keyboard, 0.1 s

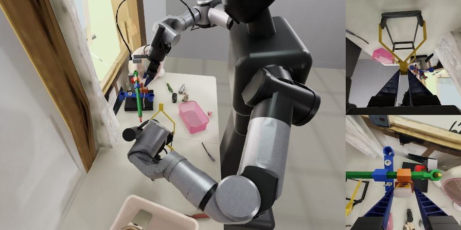R -146 632 868, -48 87 -10, -21 -1 98, 57. L -55 634 515, 2 74 67, -100 -1 4, 22. Camera 828, 1 71 70, 100 -1 0

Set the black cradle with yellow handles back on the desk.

L> s14 i1 x1
